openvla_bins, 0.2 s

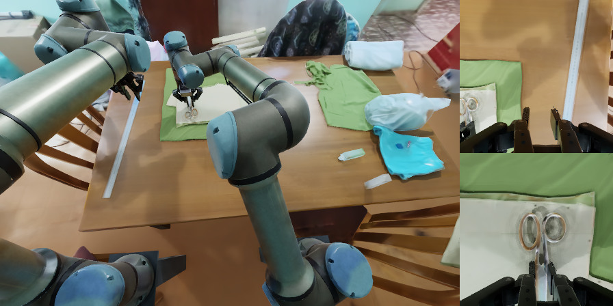R -190 -239 912, -3 45 89, -98 14 -10, 18. L -364 -214 714, -4 44 90, -100 6 -7, 31. Camera 757, 3 -44 -90

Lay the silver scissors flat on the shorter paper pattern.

128 129 129 128 128 128 0 128 128 128 128 128 128 89
